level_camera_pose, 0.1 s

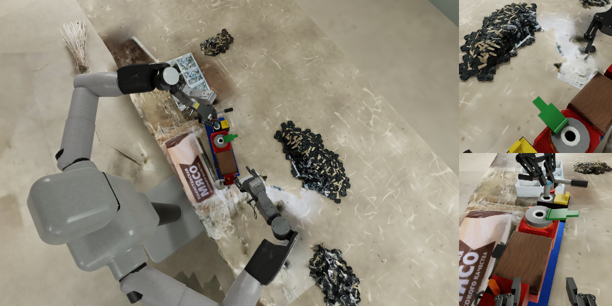R 59 891 141, -47 41 78, 86 2 50, 51. L -49 878 354, 62 71 -33, -46 0 -89, 15. Camera 1046, 1 97 24, 100 -1 0
R515723285453541578586502550051 L488720338562571467454500411015

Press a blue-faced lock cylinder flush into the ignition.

R515723285453541578586502550052 L488720338558575468454498411000
